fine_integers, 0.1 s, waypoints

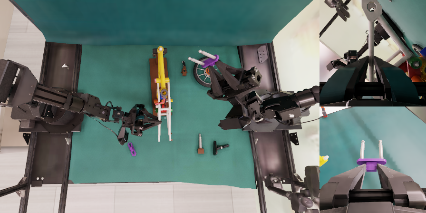R 62 -138 373, 56 73 40, 0 -48 88, 19. L -64 19 149, -12 -98 -18, 70 4 -71, 7. Camera -150 25 793, 22 -2 -97, 0 -100 2
6165,-13813,37271,7212,14032,23638,1906,-6402,1895,14921,9199,19393,-16980,672

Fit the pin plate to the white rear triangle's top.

7454,-14567,35739,6887,13385,23061,0,-6466,1874,14891,9270,19455,-17011,0
